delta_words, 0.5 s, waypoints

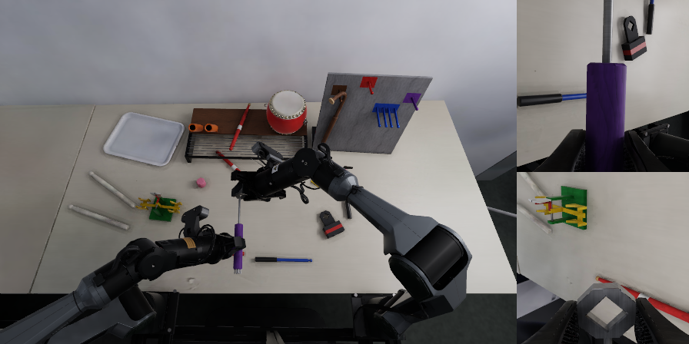R -56 649 269, -70 71 -1, 71 70 -1, 33. L -64 652 140, 68 68 25, 71 -71 1, 20. Camera 850, -2 89 45, 100 2 0

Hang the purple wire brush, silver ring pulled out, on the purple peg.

R right 4 up 3 away 19 tipaway 2 cw 3 tipleft 1 close 33 L down 5 near 15 tipnear 2 cw 2 tipleft 1 close 20
